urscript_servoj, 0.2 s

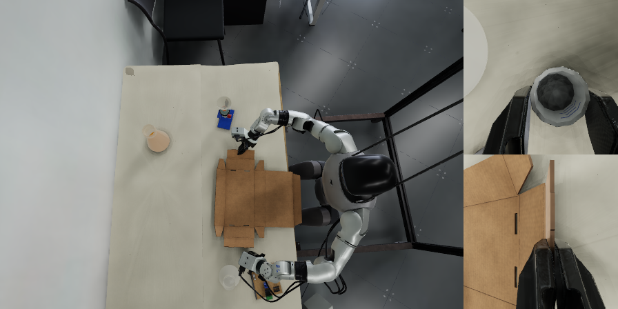R joints -40 -49 2 27 85 69 -2, 355 -200 46, 58 44 -69, -10 -79 -60, 2. L joints -59 63 -51 29 -51 45 -28, 371 244 24, 43 -27 -86, -50 -86 2, 34. Camera 417 89 1143, -2 -25 -97, -100 10 0
servoj([-0.6928, -0.8558, 0.0284, 0.4751, 1.4888, 1.2041, -0.0402]) # right
rq_move(248) # right
servoj([-1.0351, 1.1005, -0.8970, 0.4990, -0.8861, 0.7834, -0.4915]) # left
rq_move(150) # left

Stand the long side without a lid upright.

rq_move(255) # right
servoj([-1.0291, 1.1088, -0.8978, 0.4990, -0.8840, 0.7854, -0.4845]) # left
rq_move(195) # left
